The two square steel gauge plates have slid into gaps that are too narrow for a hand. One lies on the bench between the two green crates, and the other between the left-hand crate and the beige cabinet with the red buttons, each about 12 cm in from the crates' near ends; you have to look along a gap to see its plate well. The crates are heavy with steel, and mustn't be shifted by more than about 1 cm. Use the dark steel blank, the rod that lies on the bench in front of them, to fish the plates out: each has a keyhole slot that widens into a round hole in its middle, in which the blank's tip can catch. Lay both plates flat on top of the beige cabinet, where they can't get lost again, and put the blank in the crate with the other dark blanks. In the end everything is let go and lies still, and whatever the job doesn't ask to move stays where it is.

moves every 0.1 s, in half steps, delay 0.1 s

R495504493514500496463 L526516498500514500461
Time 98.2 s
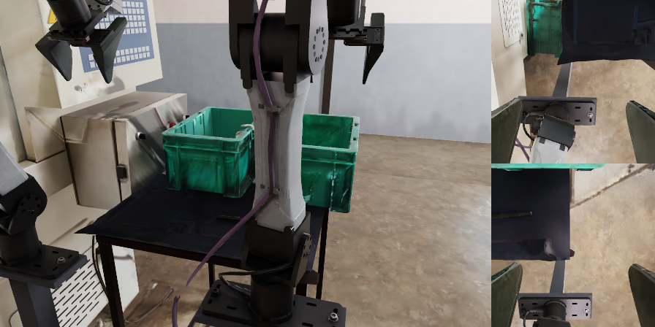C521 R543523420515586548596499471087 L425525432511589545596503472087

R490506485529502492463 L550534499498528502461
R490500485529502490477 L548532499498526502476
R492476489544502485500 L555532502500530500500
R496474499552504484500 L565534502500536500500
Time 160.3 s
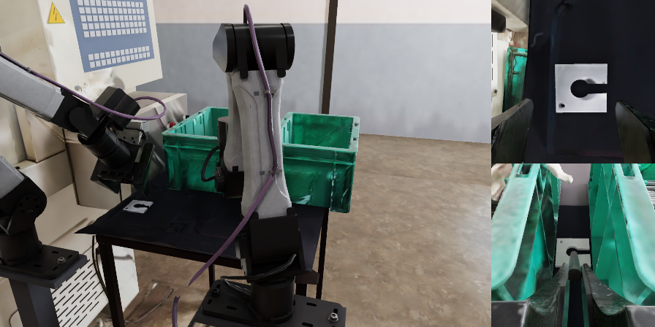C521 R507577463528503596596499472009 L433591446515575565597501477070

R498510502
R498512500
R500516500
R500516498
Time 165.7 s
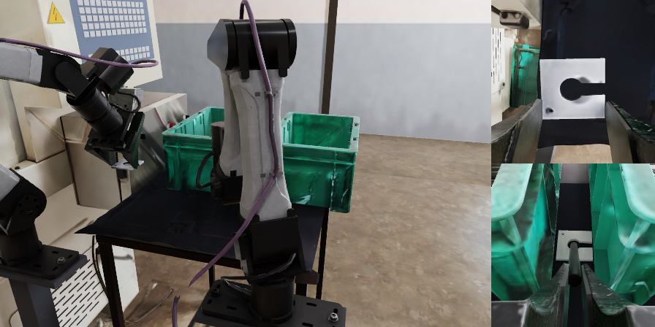C521 R505580454528508596596500472009 L432571442515576563597501476053

R494514471488504500491 L495404497
R494514471488504500491 L493404505
R494514473488504498491 L492404511502502498490
R494514475488504498491 L492418515
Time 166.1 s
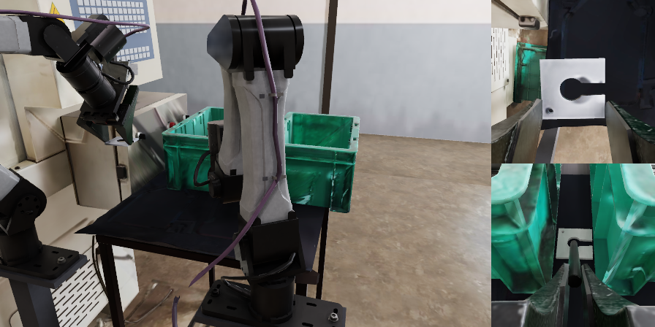C521 R504580450527511596596500473009 L431557442516576563597500476053

R494514475488504498491 L495428533500504502490
R496514472488504498491 L495436547501506504490
R496516476490504498491 L497446549503506504490
R498516476490504498491 L506454564508510501490
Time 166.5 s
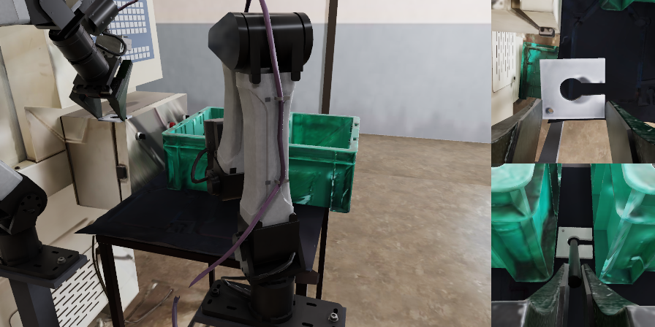C521 R503579448527514595596500473009 L428545446514577562597501477053

R497516478490504498491 L509462575510510500490
R496514474488504498491 L512456595514510498490
R497514480490504498491 L516460579516508498490
R499514480490504498491 L519462586518508495490
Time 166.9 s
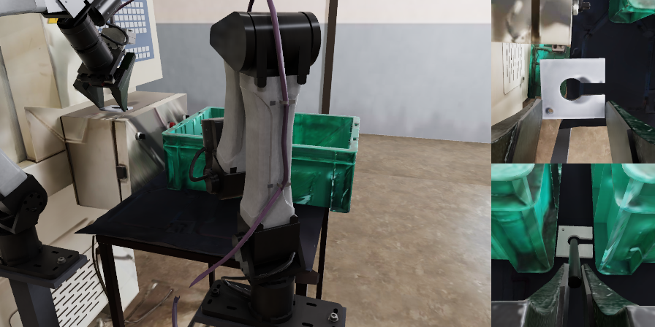C521 R502579445527517595596500473009 L427543454512579560597504476053

R499516478490504498491 L521464598519508493490
R498514476490504498491 L521464616519506493490
R498514474490504498491 L525472624519506495490
R498514474489506496491 L527474625519506495490
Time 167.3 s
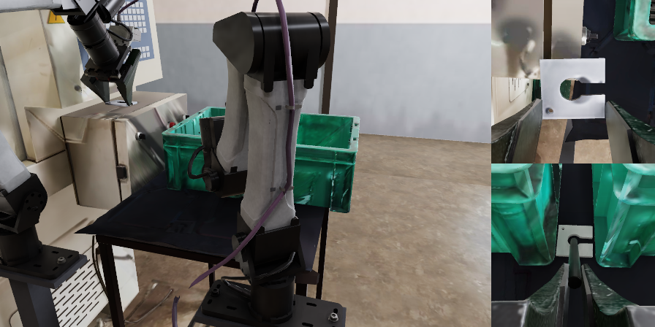C521 R501579443526519595596500473009 L427542464511580559597505475053

R498516474489506496491 L524476618519506495490
R498516474489506496491 L524482618518506495490
R500514474489504496491 L522488618518504495490
R502514475489504496491 L522488606517504493490
